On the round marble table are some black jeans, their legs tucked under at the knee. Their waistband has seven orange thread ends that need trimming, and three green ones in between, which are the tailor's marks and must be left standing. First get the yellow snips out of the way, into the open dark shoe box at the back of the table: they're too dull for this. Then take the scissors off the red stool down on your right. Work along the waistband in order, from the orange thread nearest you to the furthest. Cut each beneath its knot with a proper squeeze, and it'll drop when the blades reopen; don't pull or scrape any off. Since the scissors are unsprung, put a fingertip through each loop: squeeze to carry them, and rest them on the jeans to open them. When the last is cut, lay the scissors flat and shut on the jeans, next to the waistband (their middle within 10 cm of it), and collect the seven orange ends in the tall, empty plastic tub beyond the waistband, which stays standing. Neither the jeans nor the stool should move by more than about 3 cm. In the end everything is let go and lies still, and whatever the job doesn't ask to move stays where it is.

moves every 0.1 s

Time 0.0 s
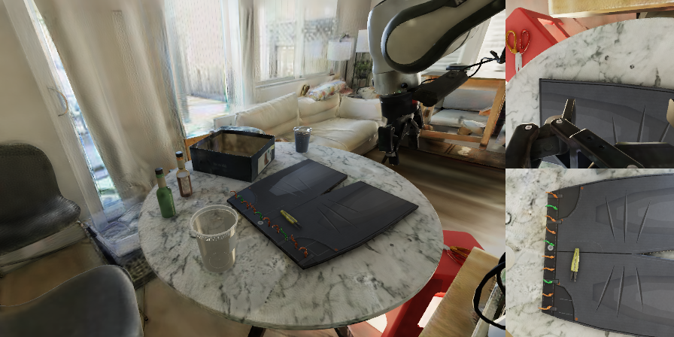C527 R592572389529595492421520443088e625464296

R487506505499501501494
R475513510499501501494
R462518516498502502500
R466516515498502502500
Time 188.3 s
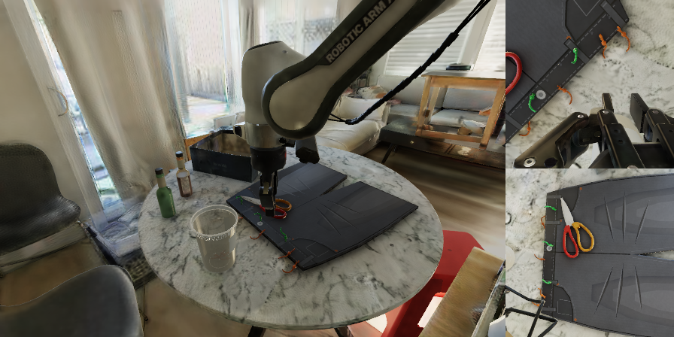C527 R508594369504600500483501401024e595467321

R540514499499499504500
R534526500500498504500
R525535500500498504500
R517542500500498504500
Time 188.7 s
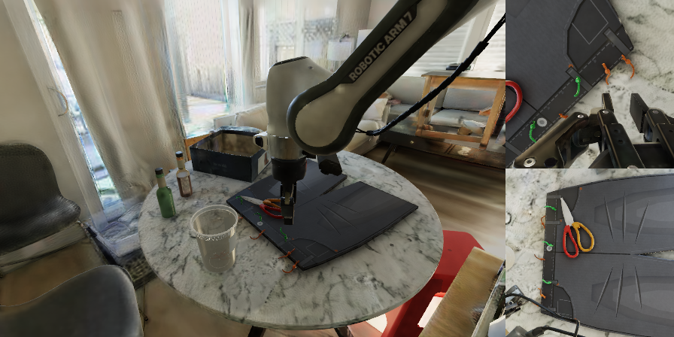C527 R518601368503600500483501402024e598466319

R508547501500498503500
R502549503500498503500
R498548505500498503500
R495541505
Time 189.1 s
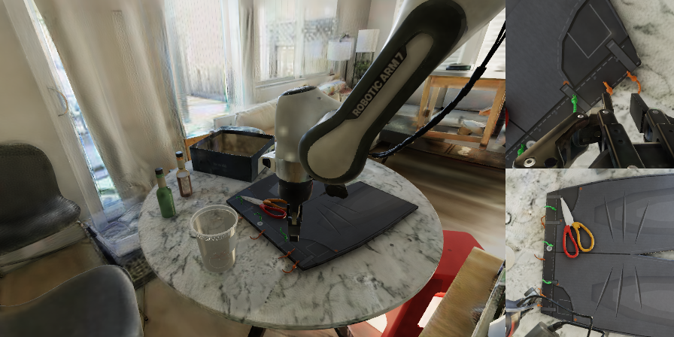C527 R521614367503600500485501401024e594468325

R494535505
R494529504
R493521504
R493518504
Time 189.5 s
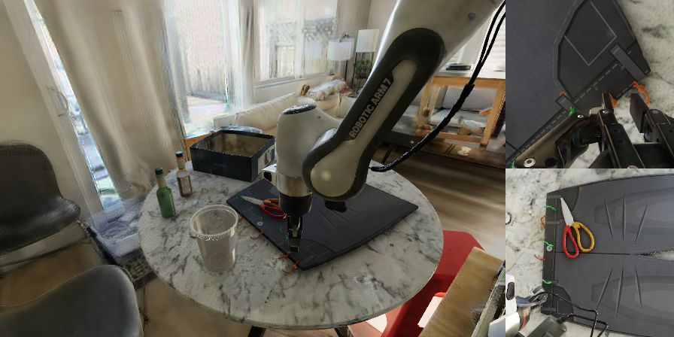C527 R521621367503600500485500401024e590471330

R493515504
R492513504
R492512503
R492512503
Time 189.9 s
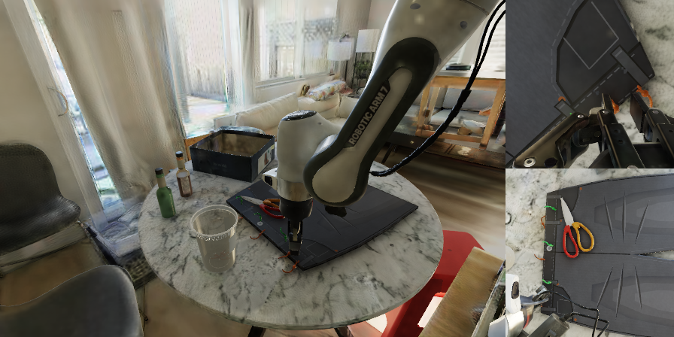C527 R522624368502600500485500401024e588472331

R492512503
R492512503
R492511503
R492511503
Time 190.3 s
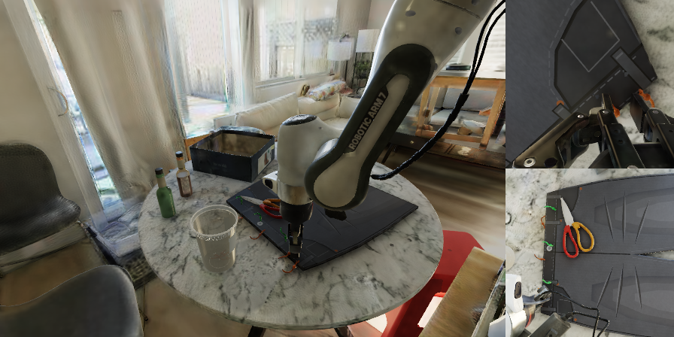C527 R522626367502600500485500401024e587473333

R491509503
R491507504
R491505504
R491504504
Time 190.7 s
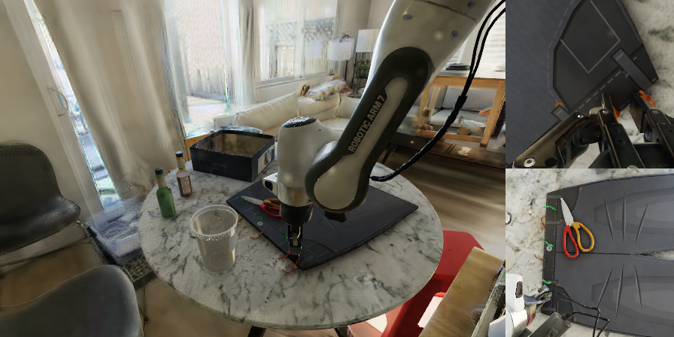C527 R522627367502600500485500401024e586474333

R492504504
R492504504
R493505503
R495504502
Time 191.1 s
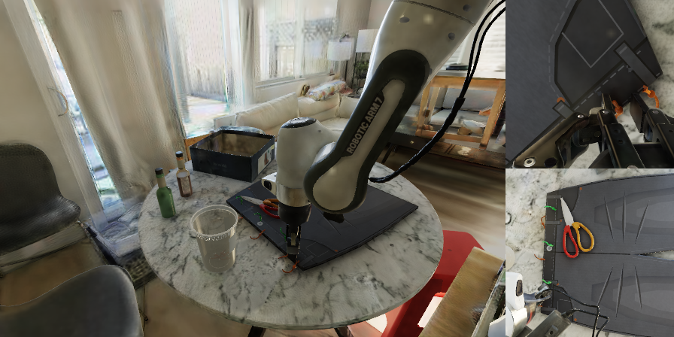C527 R520628368501600500485500401024e586474334

R497502501
hold
hold
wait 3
R501499499
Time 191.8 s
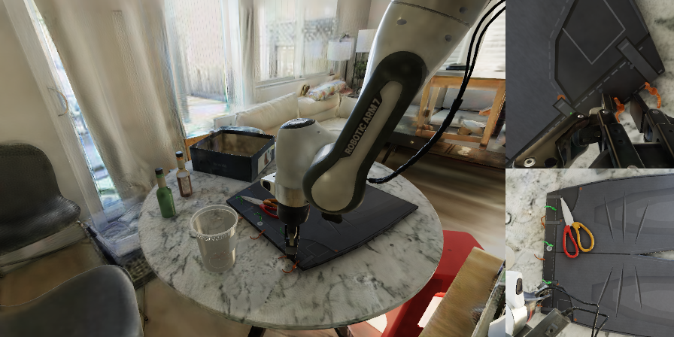C527 R519628368500600500485500401024e585475334

R501499499500500500476
R501499499500500500476
R501497499500500500479
R502497499500501499489
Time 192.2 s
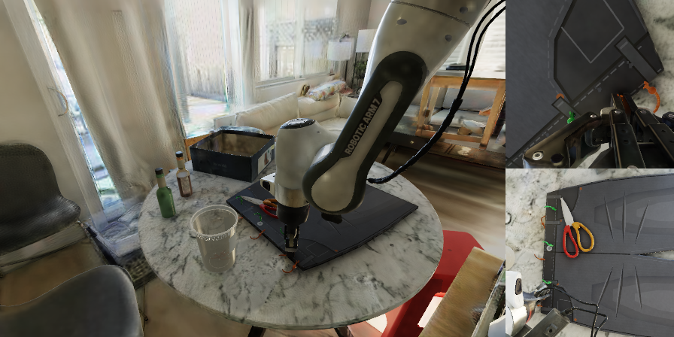C527 R519628368500600500485500401006e585475334

R502497500500501500494
R502497500500500500494
R502497500500500500494
R502497500
R502497500
R502497500
R502497500
R501495499
R500493498
R498487496
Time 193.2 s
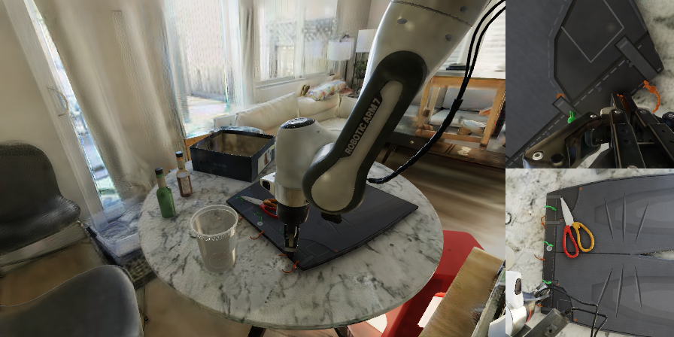C527 R519627368500600501484501401006e586474334

R495482494
R496460493
R499440493
R501424495
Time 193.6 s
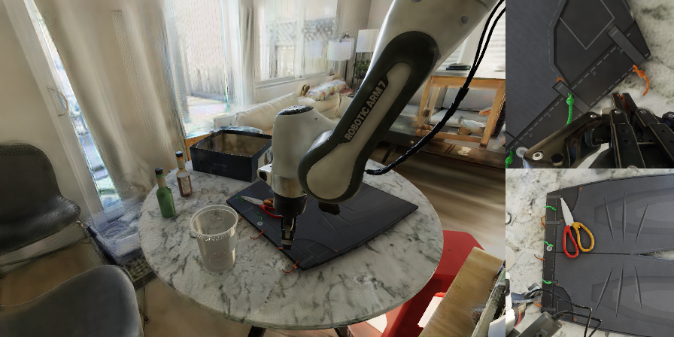C527 R517618368500600501483501401006e590471329

R503415497
R495418497499493499494
R485424496499487499494
R472445496498481499494
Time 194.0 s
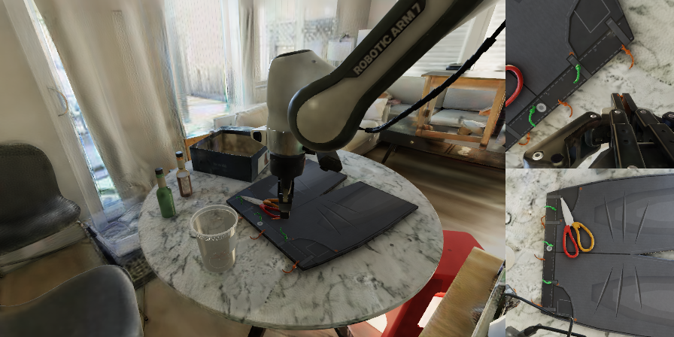C527 R514594368500600503489503401006e600465317

R462465496497478498494
R466485495497481498494
R461497496496480498494
R457504498497477498494
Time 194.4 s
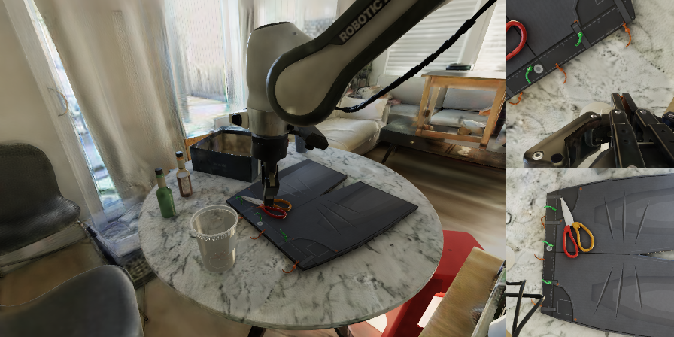C527 R504587367499600503508503400006e598466317

R464505500497481497494
R460505501497480497494
R456504502498477497494
R463503501498481498494
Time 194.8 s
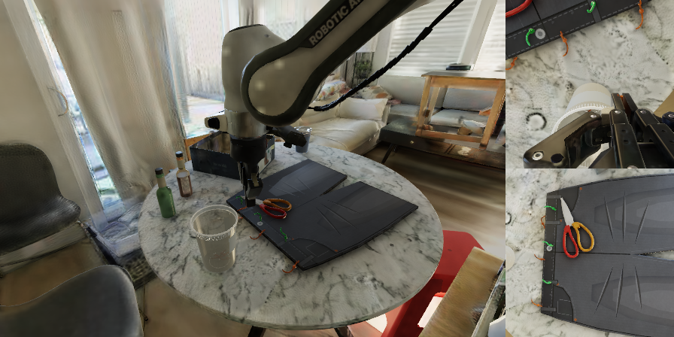C527 R493587368499600502527502404006e592469323

R459504501498480498494
R456504501498478498494
R463503501498481498494
R462513501498481498494
